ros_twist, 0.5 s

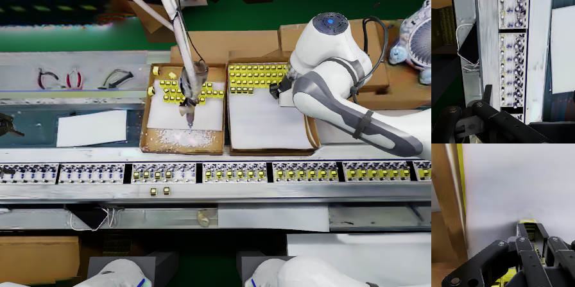R 569 -281 27, 0 0 -100, 2 100 0, 15. L 338 433 201, 0 0 -100, 100 0 0, 88. Camera 191 -54 762, 29 1 -96, 0 -100 -1

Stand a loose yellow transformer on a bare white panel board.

right_twist: {linear: {x: -0.002, y: 0.003, z: 0.051}, angular: {x: 0.00, y: 0.00, z: 0.00}}
right_gripper: {position: 0.000}
left_twist: {linear: {x: 0.000, y: 0.000, z: 0.000}, angular: {x: 0.00, y: 0.00, z: 0.00}}
left_gripper: {position: 0.088}
